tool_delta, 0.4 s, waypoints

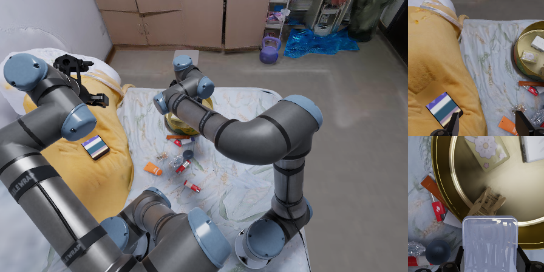R -57 876 693, 8 100 -6, 75 -2 66, 56. L -367 581 508, -3 88 48, 100 1 3, 65. Camera 1048, 0 83 55, 100 0 0

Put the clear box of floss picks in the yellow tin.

R531568511488512438460 L500500500500500500501
